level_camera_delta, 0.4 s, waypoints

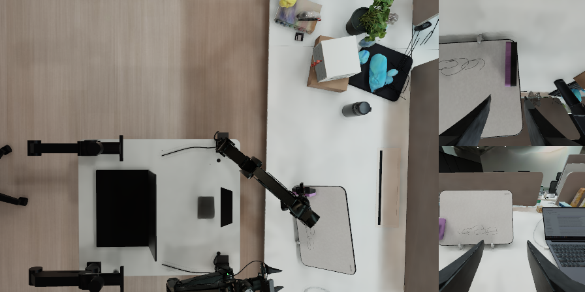R 288 1761 -636, 98 18 10, 10 1 -100, 71. L 408 1785 -277, 40 91 11, -9 -8 99, 55. Camera 1996, 1 100 -3, 100 -1 0

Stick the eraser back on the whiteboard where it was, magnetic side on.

done
